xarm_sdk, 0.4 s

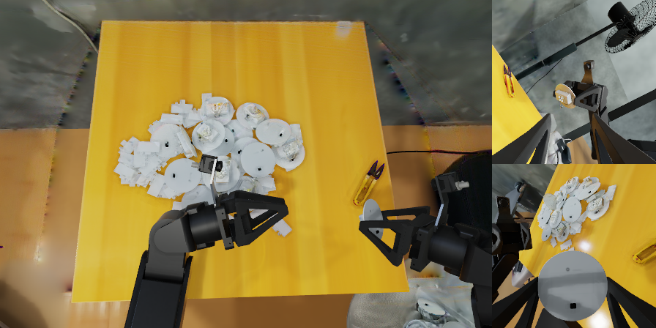R 499 -141 128, 45 73 -52, 37 -68 -63, 67. L 520 15 148, 17 -97 15, -47 6 88, 43. Camera 362 98 759, 35 -5 -93, -3 -100 4
right.set_servo_cartesian([498.8, -141.1, 128.4, -129.3, -35.4, -6.7])
right.set_gripper_position(571)
left.set_servo_cartesian([520.5, 15.0, 148.1, 80.1, -26.3, 14.5])
left.set_gripper_position(365)

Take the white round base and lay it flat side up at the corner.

right.set_servo_cartesian([481.7, -154.9, 100.7, -149.8, -33.3, 5.2])
right.set_gripper_position(428)
left.set_servo_cartesian([523.6, 18.6, 150.3, 80.5, -26.5, 14.7])
left.set_gripper_position(377)
